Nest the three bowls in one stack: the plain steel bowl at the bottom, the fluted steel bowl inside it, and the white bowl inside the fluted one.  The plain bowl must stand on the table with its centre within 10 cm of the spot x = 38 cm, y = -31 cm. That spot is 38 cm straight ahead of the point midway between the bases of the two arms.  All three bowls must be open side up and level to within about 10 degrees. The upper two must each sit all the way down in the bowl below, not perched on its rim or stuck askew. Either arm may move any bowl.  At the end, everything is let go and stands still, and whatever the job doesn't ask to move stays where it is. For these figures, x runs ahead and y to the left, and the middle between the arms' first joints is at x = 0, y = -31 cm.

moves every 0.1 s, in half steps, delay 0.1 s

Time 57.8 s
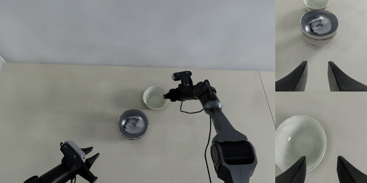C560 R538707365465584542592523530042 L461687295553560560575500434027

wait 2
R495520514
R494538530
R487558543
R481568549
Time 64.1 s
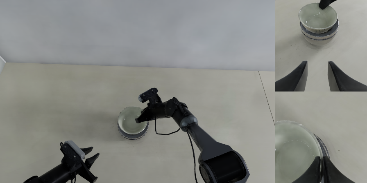C560 R504708342453583530578523558004 L461687295553560560575500434027

R500514494
R498508496
hold
hold
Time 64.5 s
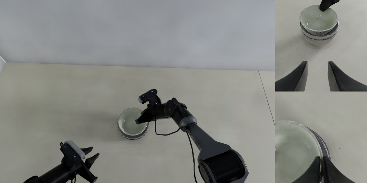C560 R504709341453583529578523558004 L461687295553560560575500434027

hold
hold
R500500500498500500526
R500500500498500500526
R500500500500500500517
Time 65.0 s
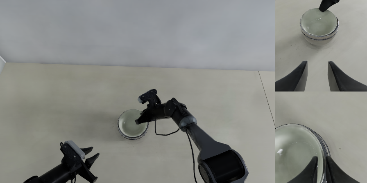C560 R504709341453583529578523558027 L461687295553560560575500434027

hold
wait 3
R511484493
R519468487
R534440478
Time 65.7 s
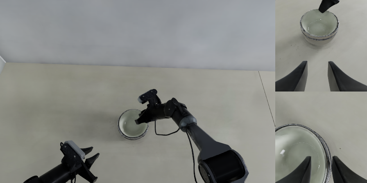C560 R504708341453583529578524559028 L461687295553560560575500434027

R546420471
R552416470
R550422471
R540442475
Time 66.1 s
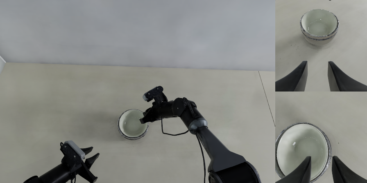C560 R511693336452583529577524559028 L461687295553560560575500434027

R533454482
R523470492
R514482499
R510490501
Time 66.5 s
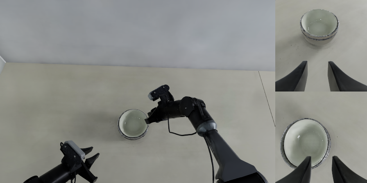C560 R513690334452583528577525558028 L461687295553560560575500434027

R508492503
R508492503
R508492503
R508492503
R506494502
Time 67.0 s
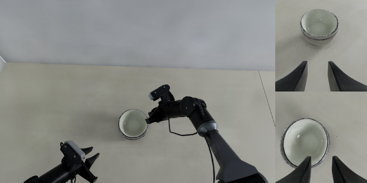C560 R514689334453583529578524559028 L461687295553560560575500434027

R502496502
hold
hold
hold
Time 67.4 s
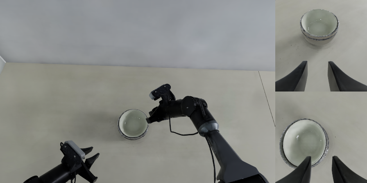C560 R514688334453583529578523559028 L461687295553560560575500434027

hold
hold
hold
hold
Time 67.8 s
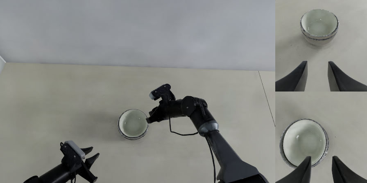C560 R514688334453583529578523559028 L461687295553560560575500434027

hold
hold
hold
hold
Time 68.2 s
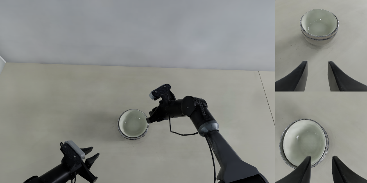C560 R514688334453583529578523559028 L461687295553560560575500434027

hold
hold
hold
hold
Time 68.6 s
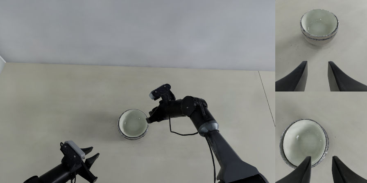C560 R514688334453583529578523559028 L461687295553560560575500434027

done
